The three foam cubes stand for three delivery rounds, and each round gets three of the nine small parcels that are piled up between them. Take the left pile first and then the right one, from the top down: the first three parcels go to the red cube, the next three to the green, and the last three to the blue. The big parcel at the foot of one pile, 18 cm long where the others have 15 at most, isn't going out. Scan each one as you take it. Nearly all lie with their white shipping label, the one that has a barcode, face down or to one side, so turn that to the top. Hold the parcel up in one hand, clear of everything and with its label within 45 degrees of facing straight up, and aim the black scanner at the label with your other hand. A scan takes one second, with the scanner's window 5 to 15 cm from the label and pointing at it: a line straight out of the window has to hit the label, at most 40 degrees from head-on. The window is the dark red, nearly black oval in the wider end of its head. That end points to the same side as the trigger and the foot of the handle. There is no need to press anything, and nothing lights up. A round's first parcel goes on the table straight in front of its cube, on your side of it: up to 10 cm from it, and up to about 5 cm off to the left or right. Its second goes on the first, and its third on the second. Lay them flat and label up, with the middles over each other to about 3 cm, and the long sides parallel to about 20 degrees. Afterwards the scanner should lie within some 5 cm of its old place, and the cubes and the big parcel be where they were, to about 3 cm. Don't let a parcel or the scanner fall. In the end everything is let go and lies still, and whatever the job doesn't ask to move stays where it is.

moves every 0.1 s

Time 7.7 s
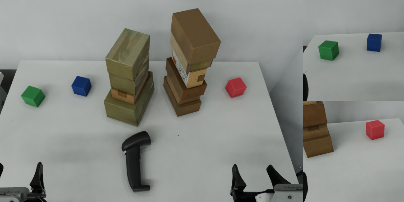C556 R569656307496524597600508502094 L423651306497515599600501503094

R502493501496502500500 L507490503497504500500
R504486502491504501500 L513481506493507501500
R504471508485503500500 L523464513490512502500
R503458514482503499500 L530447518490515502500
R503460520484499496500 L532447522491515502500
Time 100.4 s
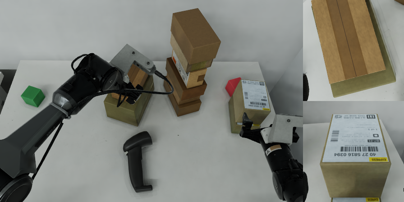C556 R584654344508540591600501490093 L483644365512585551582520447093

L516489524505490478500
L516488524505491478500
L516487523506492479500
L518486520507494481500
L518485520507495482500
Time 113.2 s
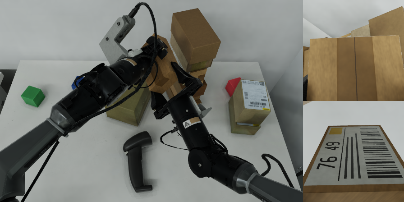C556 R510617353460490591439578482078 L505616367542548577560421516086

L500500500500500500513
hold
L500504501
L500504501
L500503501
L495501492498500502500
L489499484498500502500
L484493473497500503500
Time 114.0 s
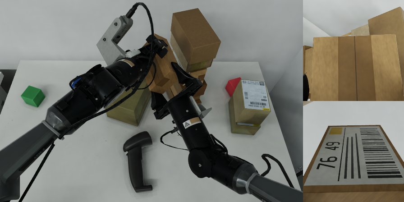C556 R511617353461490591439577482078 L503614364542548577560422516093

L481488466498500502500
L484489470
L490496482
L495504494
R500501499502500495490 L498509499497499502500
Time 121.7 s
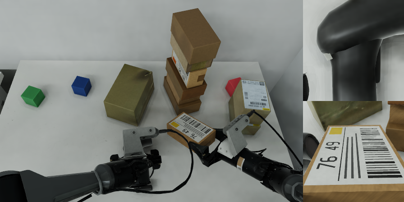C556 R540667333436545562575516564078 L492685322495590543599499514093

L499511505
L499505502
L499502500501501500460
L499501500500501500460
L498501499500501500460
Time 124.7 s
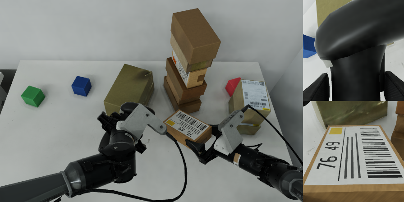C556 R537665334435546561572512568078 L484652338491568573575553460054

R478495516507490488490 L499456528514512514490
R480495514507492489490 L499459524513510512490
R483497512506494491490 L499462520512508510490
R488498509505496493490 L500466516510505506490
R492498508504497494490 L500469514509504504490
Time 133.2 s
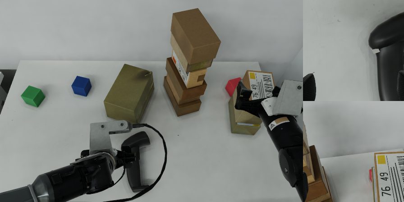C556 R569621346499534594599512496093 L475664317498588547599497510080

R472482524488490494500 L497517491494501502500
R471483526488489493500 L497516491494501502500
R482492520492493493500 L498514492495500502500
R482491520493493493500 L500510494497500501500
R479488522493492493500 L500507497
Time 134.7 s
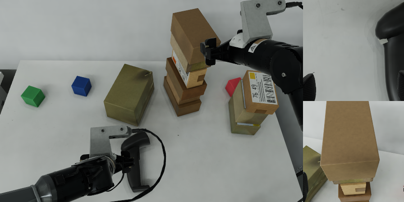C556 R543600361475559577596505527093 L474668315496590543599500510080

R495499509499497495500
R495499509499497495500
R496500509499497495500
R498501508500498496500
R500503508500499496500
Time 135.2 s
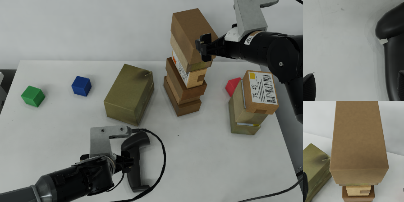C556 R540598362473561575595504531093 L474668315496590543599500510080

R501503507501499497500
R502503507501500497500
R502503506501500497500
R502503506501500497500
R502502506
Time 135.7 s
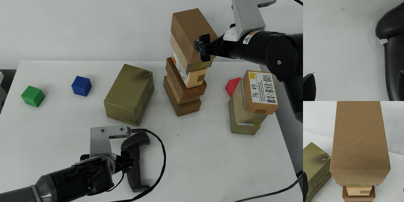C556 R539599363473562574595503532093 L474668315496590543599500510080

R503500504
R503499503
R502498502
R501498501
hold
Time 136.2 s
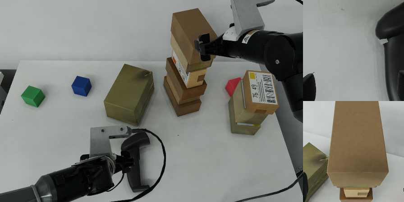C556 R540599363474561574595501532093 L474668315496590543599500510080

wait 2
R500506510501502500500 L502502502499499496500
R500512520501503500500 L503505504498497491500
R496520530 L505506507498495485500
R492526534500502501500 L507505510498494480500
R491523531 L513500509499494476500
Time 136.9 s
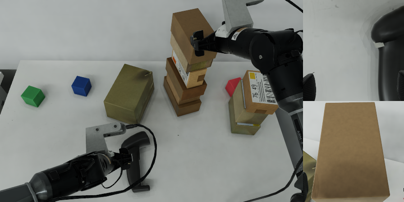C556 R539604372476561576595500530093 L475671316505591541598488515080

R492517526501501501500 L519495508500494474500
R495510517 L520492506501495477500
R497503511 L519489505501496480500
R498498507 L518488504502496482500
R499497505 L518487504502497482500
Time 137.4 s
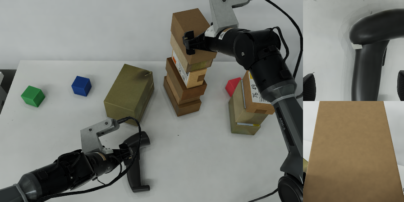C556 R536612380476561576595500530093 L480671318526587542590462523080

R498498505 L522483505503495478500
R498499506 L526478507503494474500
R499498504 L527472508504493471500
R500495501 L526467509505492470500
R501493498502500502460 L524464510506492470500
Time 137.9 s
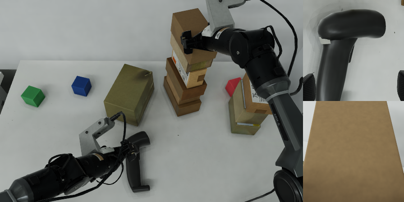C556 R535614383476561575595500530086 L487666318545576546574439528080

R501491497503500502460 L522461512506491469500
R501492497502501501460 L519457513506490469500
R501492497502501501460 L517455514507490469500
R502484496501501501460 L513452514508489469514
R503476495501501501460 L510451514508489469514
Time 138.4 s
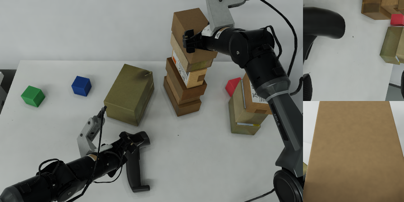C556 R535613383476561576595500530079 L492657320560557555548418532090

R500467492501501502490 L504449515509488470507
R496463490501502503490 L500448516509487470500
R487469483500504508490 L496450516510487472500
R478476475499505512490 L494452515510488474500
R476482474499505513490 L493456513509489478500
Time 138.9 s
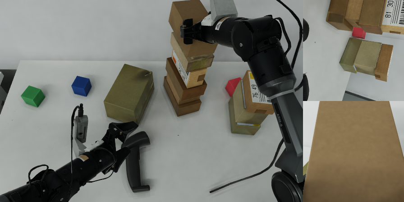C556 R532604379475560576596507526079 L491647323565538566521408533093

R474480471500505515490 L490456513509489478500
R473479470500505516490 L487456512509488477500
R478481475501505514490 L487459512509489479500
R474485478500506515490 L483459511509488479500
R470490480499506517490 L479458510509487478500
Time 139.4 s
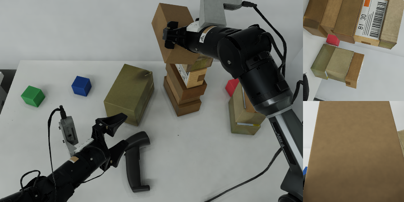C556 R518599367468558575594529518079 L487639325562522575497405530093

R475492485500505514490 L481461509509488480500
R472497488499504513490 L479463509508488480500
R468501491499504513490 L477464508508488481500
R467503492498504513490 L476464507508488481500
R464506493498504513490 L474465505508488481500
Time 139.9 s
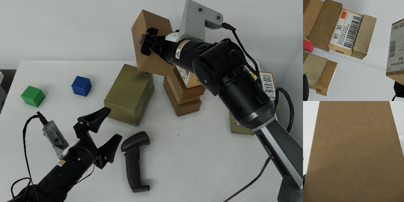C556 R505601360462556574588547509079 L480632326556509583476406526093

R462510494497503512490 L472467504508488480500
R463512496497503511490 L471469504507488481500
R463513495497503511490 L470471503507488481500
R463512494497502512490 L469472502507487481500
R464511492498502512490 L469474501507487482500
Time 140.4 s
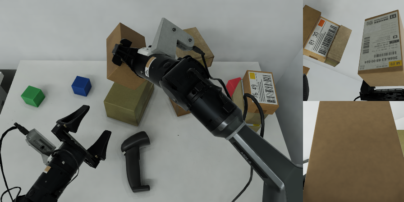C556 R490608356456555571579561502079 L472628325547498588457412521093

R464509490498502513490 L468476502507487484500
R466508490498502513490 L469478503507488486500
R469506490499501512490 L472480503507489489500
R476503493500501509490 L477481502506491491500
R481501494501500507490 L483483503506493493500
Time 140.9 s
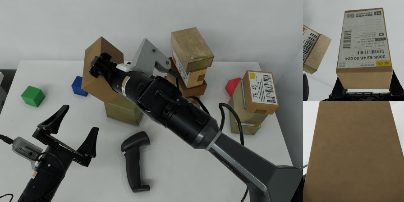C556 R476614351448552568567574494079 L463625325537491592443419514093

R486499495501500505490 L488485503506494496500
R489498495502500504490 L491486503506495497500
R491497496502500503490 L492485503506495497500
R492496497502499502490 L492485503506495497500
R493496498502499502490 L492485503506495497500
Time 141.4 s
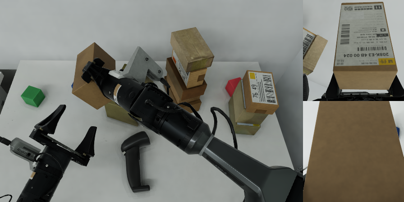C556 R471616348445551566562578492079 L462623325535488593441420512093

R494496498503499502490 L494487503505496498500
R493496497502500502490 L496491502504497499500
R494496497502500502490 L499494502
R497495499503500501490 L500496502
R499493501504500500490 L502499501
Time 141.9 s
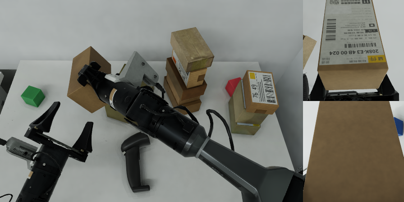C556 R468617346444551565559580489079 L460621326531484594439421507093

R501492502504499499490
R501492502504499499490
R501492502505499499490
R501492502504500499490
R501493502504500499490
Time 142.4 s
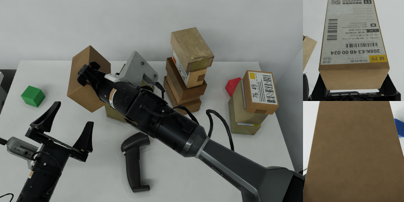C556 R468617347444550566560580491079 L460621326531484594440421507093

R501494501
R501495500
R500496499
R500496499
R500496499
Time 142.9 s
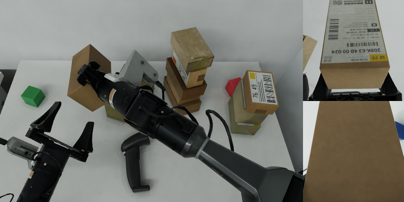C556 R468617347444549567561579493079 L461621326531484594440421507093

R500497500
R501498500
hold
hold
L505496510499499501500
L509492519499498502500
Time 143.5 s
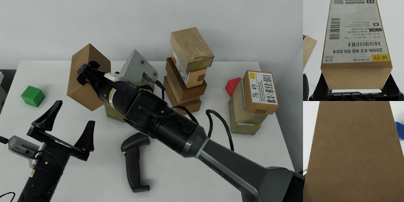C556 R468616347444549567560579493079 L462620327531484594440421506093

L508493518
L507496517
L506497516
L505497515
L504497513500501499500
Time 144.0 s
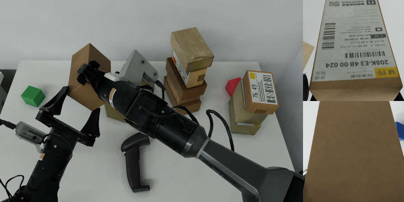C556 R468616347444549567560580493079 L464618335529486594441419506093

L503497509
L502497507
L501497507
L501498507
L501498508
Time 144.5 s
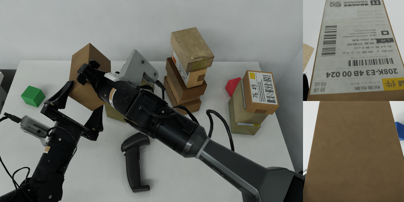C556 R468616347444549567560580493079 L466618338530486594441419506093

L501497506
L500497503
L498497501
L497496500
L497496500
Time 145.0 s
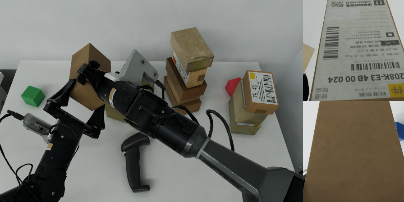C556 R468616347444549567560580493079 L466619340530486594442419507093

L497496500
L497496499
L498496499
L498496499
L499497499
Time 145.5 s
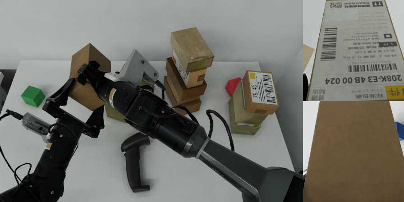C556 R468616347444549567560580493079 L466618340530486594441420507093

L499498499
hold
hold
hold
hold
L500500500500500500460
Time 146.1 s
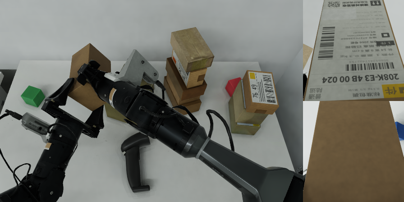C556 R468616347444549567560580493079 L466618340530486594441420506086

L500500500500500500460
L500500500500500500460
L500500500500500500460
L500500500500500500460
L500500500500500500460
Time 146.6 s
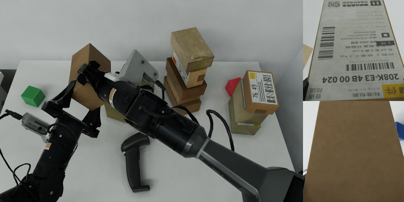C556 R468616347444549567560580493079 L466618340530486594441420506073

R500500500500500500516
R500500500500500500516
R500500500500500500513
R500504501
R500505501 L499498500
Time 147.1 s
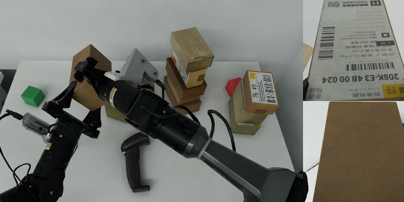C556 R468614347443547567559580494093 L466618340530486594440420508073

R500505501 L499498500
R500505501
R507501493
R514497486498501498500
R522492476498501498500
R525487469498501498500
R520490473
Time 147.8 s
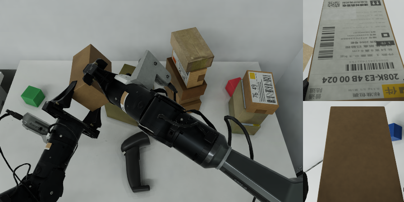C556 R475609340444548568559580493093 L466618340530486594440420508073

R520493472498500497500
R522496470497500496500
R518500476497500496500
R516513475499496493500
R513527473500493489500
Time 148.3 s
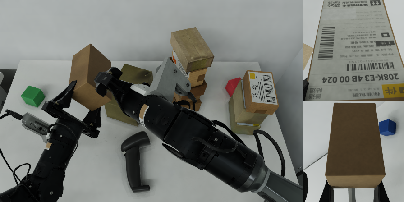C556 R484605329444549567561579494093 L466618340530486594441420507073

R510532475500492488500
R508535476500491488500 L499503501500499503490
R509538475500491488500 L498506502501499506490
R510542474499490487500 L497508503501498509490
R505534481498493490500 L497508503501499508490
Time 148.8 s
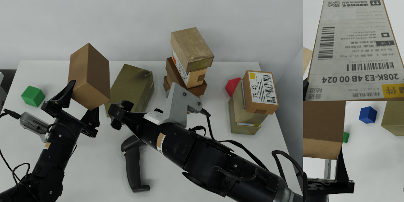C556 R490614320444555562571570502093 L465618340529486595443418505073

R504536482498493489500 L498512504501499510490
R505541480497492489500 L498516505500499513490
R508548477497491486500 L497518506500499515490
R504539482497493489500 L498515504500499512490
R502541484496495488485 L499517504499499512490
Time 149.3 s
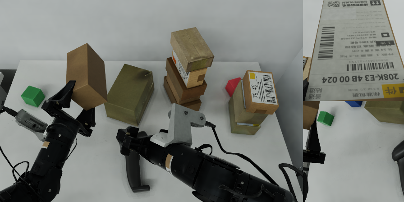C556 R495626312445562556579561509090 L463621342529487595457410501073

R502546484495495486485 L498520505499499513490
R505554482493495483492 L496522506499499515490
R505547486494496485500 L497519505499499513490
R502550488493498483500 L496519505499499514490
R498555488491500480500 L493522505499499517490
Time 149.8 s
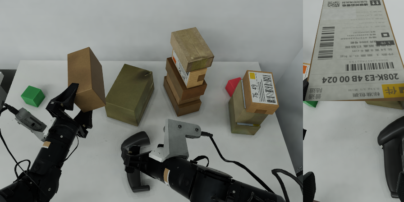C556 R496637307450571550585551512079 L461626343530491595473404499073

R498556489490501480500 L493522505499499516490
R499552494492501480500 L494521504499499514490
R500545499494501480500 L494519504499498513490
R501543502495501480500 L493517504500498513490
R502543503496500479500 L492516504500498512490
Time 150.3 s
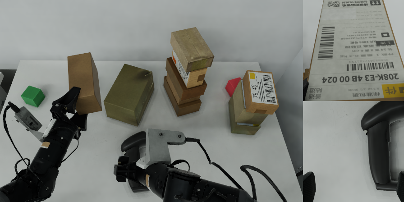C556 R493650305463581545593536510079 L459632345531497595492400499073

R502547510497500476500 L490518505500498515490
R503551516497501474500 L488520505501498517490
R505547516498502475500 L489519504501498515490
R507548517498502476500 L487521504501498517490
R509549518498502475500 L484522505501497520490
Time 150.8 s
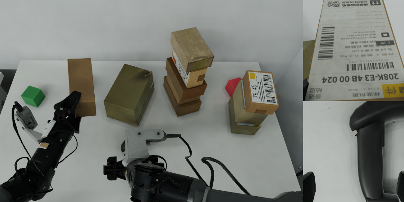C556 R489662310479587544598518511079 L455638346531502595512401498073

R512539513498502479515 L481524505502497522490
R515527506498502484515 L481525505502497523490
R517517501498503488508 L480524504502498523490
R518513500498503490500 L480523503502498523490
R519514500498503490500 L479523501501499523490
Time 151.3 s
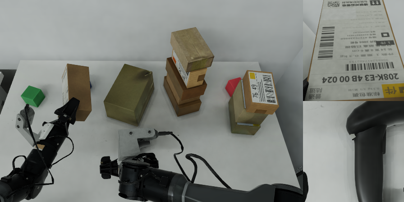C556 R488668313487589543599509512093 L448648348529510595547412495073

R519514500498503490500 L479523500501499524490
R516512499498503491500 L479522499500499524490
R512509499499502493500 L478522498500499523490
R508506499499501496500 L477522498499499523490
R505503499 L477523497498499522490
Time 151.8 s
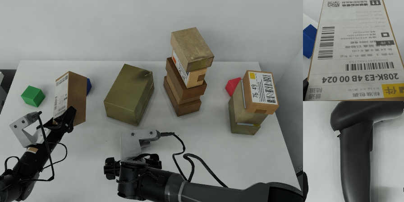C556 R491671313494590542599502510093 L442655347528518594571431492074

R503501499 L482518497498499515490
L483517497498498513490
L484516496497498512490
L484515496498498511490
L485514497497498509490
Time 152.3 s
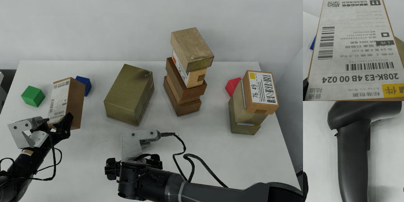C556 R492671313495590542599501510093 L438660346528524593584448488074

L487512498497497506490
L488510498498497505490
L487511498498496505490
L485512497497496506490
L485511497497497506490
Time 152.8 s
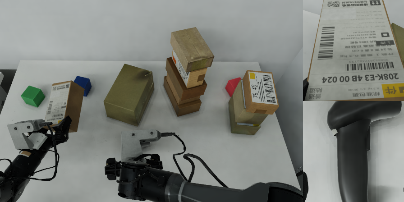C556 R492671313495590542599501510093 L435662345527527592590458486074

L487510498497497504490
L490508498498496502490
L491507499498495500490
L491506499498495499490
L491506500498495498490
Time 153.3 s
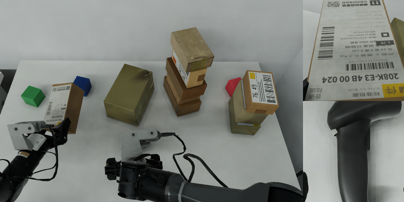C556 R492671313495590542599501510093 L435663344527529592591462485074

L491505500498494498490
L492504500498495498490
L494502500499496498490
L497502500
hold
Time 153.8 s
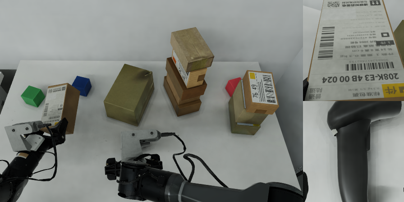C556 R492671313495590542599501510093 L432664344523530593591460490074

hold
hold
hold
R498510508500499500500
R497519515500498501500
R496530518
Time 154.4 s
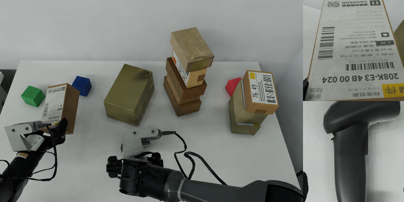C556 R492674316495591542600501510093 L432665344523530593591460491074

R494536519500499501500
R494534516
R494529514
R494522511
R495519510
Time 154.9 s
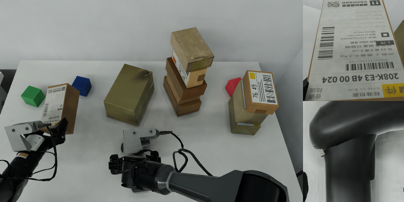C556 R492685321495591542599500510093 L432665344523530593591460491074

R496512506
R496507503
R497503502500500501460
R497502501500500501460
R497502501500500502460
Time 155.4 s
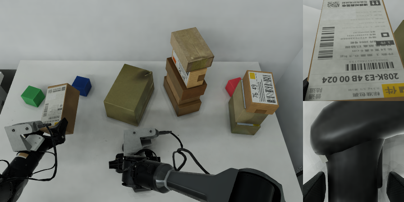C556 R491688322495591542599501510057 L432665344523530593591460491074

R497502501500500501460
R497502501500500501460
R497502501500500501460
R497502501500500501460
R497490500
R497477500500500502490
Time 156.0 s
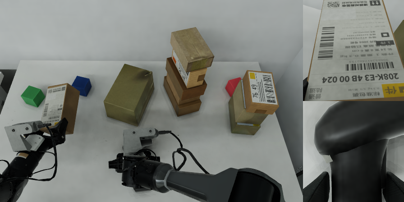C556 R491687323494591542599501511053 L432665344523530593591460491074

R497464499500500504490
R497452500501500505490
R498450500501500506490
R498447500501500509490
R499446498501499512490
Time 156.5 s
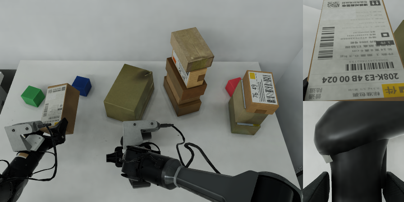C556 R490675322489591541599508510053 L432665344523530593591460491074

R499443498502499515490
R498455498502499512490
R498455497502499513490 L507497499501503501490
R498452496503498514490 L514495498502505502490
R498445496503497517490 L520493497503507502490
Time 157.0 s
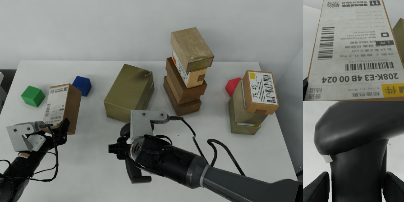C556 R491659322476588542597523509053 L434665344525530592591460488074

R498456496503497514490 L516493497503506502490
R497456496503497514490 L520490496504507503490
R496452495503498516490 L526488494505509504490
R496445494504497519490 L531487492506511505490
R495451495504497517490 L523490493505508504490
